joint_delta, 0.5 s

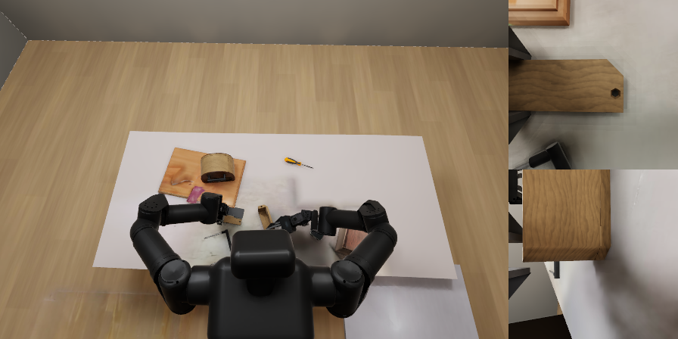R joints 121 -135 -62 -87 147 25 -29, 235 -51 95, -26 82 -51, -95 -31 0, 25. L joints 117 137 68 -101 12 48 -33, 325 202 17, -1 0 -100, -99 17 1, 48. Camera 6 3 1375, 40 2 -92, 1 -100 -2

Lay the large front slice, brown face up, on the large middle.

R489595502446448536493501 L494424558483581316451486
